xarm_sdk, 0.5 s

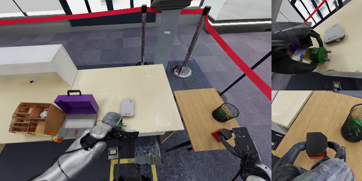R 323 -468 88, 65 29 -71, 40 -92 -1, 42, tips 73 93 130, 61 146 131, 38 110 68, 21 117 74, -1 120 70. L 397 77 47, -1 1 -100, -98 20 1, 42, tips 54 -93 137, 44 -152 138, 17 -116 74, -1 -125 83, -22 -128 77. Camera 227 -33 638, 58 1 -82, -3 -100 -3
right.set_servo_cartesian([323.2, -467.9, 87.7, -179.2, -45.1, 22.8])
right.set_gripper_position(340)
right.move_thumb(72.5, 92.6, 129.8)
right.move_index(61.4, 145.6, 131.3)
right.move_middle(37.6, 110.3, 68.4)
right.move_ring(20.7, 116.8, 74.2)
right.move_little(-0.8, 120.1, 69.9)
left.set_servo_cartesian([396.9, 77.0, 46.9, 179.6, 0.3, -101.4])
left.set_gripper_position(346)
left.move_thumb(54.2, -93.2, 136.6)
left.move_index(43.9, -151.7, 138.1)
left.move_middle(16.9, -115.5, 74.4)
left.move_ring(-0.7, -124.6, 83.5)
left.move_little(-22.3, -128.0, 77.3)

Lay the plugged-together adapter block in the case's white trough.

right.set_servo_cartesian([322.1, -404.4, 136.1, -181.1, -49.4, 39.1])
right.set_gripper_position(228)
right.move_thumb(72.5, 92.4, 129.9)
left.set_servo_cartesian([390.6, 74.5, 83.6, 176.6, -6.7, -104.2])
left.set_gripper_position(235)
left.move_thumb(54.2, -93.1, 136.7)
left.move_middle(16.9, -115.6, 74.3)
